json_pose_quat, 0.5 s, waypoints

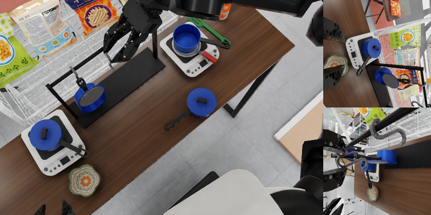R 552 -109 307, 12 72 -69, -99 12 -6, 30. L 366 242 207, 73 -37 -57, -46 -89 -1, 47. Camera 174 47 1040, 24 -21 -95, -66 -75 0
{"right": {"position": [0.552, -0.109, 0.307], "rotation": [0.313, -0.619, 0.678, 0.243], "gripper": 0.030}, "left": {"position": [0.366, 0.242, 0.207], "rotation": [0.105, 0.860, -0.210, 0.452], "gripper": 0.047}}

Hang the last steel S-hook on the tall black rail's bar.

{"right": {"position": [0.557, -0.115, 0.311], "rotation": [0.336, -0.664, 0.630, 0.221], "gripper": 0.001}, "left": {"gripper": 0.046}}
